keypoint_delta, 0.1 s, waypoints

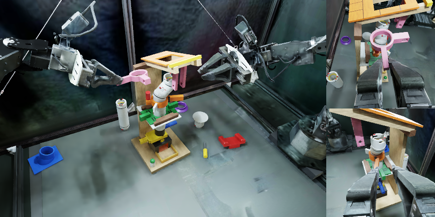R 119 354 538, -96 14 -25, -26 0 97, 19. L -108 316 453, 84 45 30, 44 -24 -87, 8. Camera 633, 1 67 74, 100 -1 0

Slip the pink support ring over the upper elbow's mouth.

R499500500502499497499500505 L532504520497503506505500492
